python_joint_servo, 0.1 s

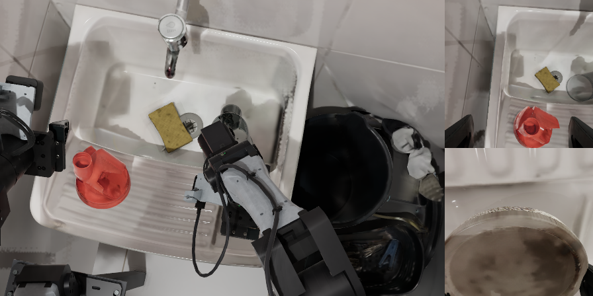R joints 39 112 61 -52 2 -52, 213 -67 -28, -15 -17 -97, 99 0 -15, 92. L joints 12 56 67 -63 6 6, 250 263 250, 62 2 -78, 5 -100 2, 72. Camera 111 -35 1073, 18 4 -98, 19 -98 0
right.servo_j([0.681, 1.962, 1.070, -0.901, 0.035, -0.899])
right.gripper.move(0.092)
left.servo_j([0.205, 0.979, 1.166, -1.092, 0.109, 0.109])
left.gripper.move(0.072)

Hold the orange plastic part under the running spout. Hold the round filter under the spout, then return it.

right.servo_j([0.671, 2.000, 1.028, -0.856, 0.067, -0.913])
right.gripper.move(0.085)
left.servo_j([0.209, 0.978, 1.216, -1.095, 0.107, 0.113])
